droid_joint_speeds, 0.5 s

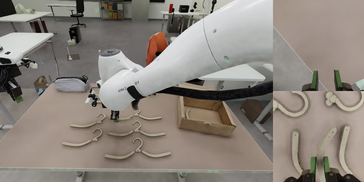R joints 48 17 6 -112 -6 131 -30, 373 85 67, 5 1 -100, 100 -1 5, 11. L joints -25 -37 34 -144 22 111 29, 374 506 182, 0 0 -100, -51 -86 0, 29. Camera -75 4 577, 80 -2 -60, 0 -100 3

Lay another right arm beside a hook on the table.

[0.02, 0.08, 0.02, 0.10, -0.02, -0.03, -0.01, 1.00, 0.00, 0.00, 0.00, 0.00, 0.00, 0.00, 0.00, 0.65]
